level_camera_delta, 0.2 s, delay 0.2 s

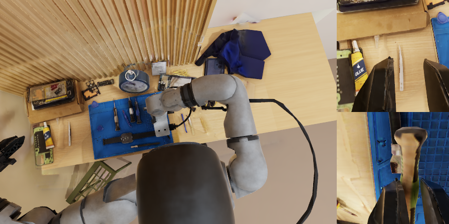R -35 656 100, -1 100 1, -98 -1 -19, 13. L -436 500 1, 9 74 67, 99 -14 3, 20. Camera 704, 0 99 16, 100 0 0

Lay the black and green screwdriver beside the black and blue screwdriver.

R437518492498504505487 L500500500500500500499
